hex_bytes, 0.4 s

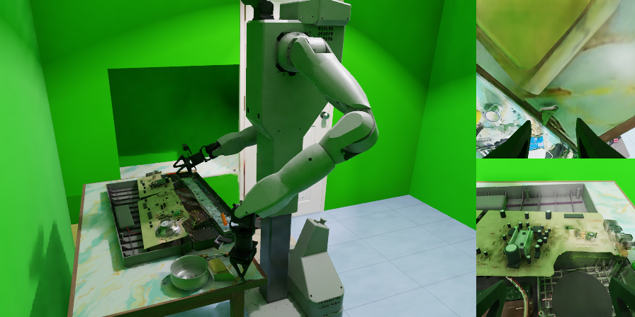R -315 675 1687, -88 38 -29, -32 -1 95, 89. L 17 756 979, 0 100 0, 39 0 92, 39. Base. Camera 791, 0 34 94, 100 0 0

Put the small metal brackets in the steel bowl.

8008008008008008000268137F380480B8058048F0800800800
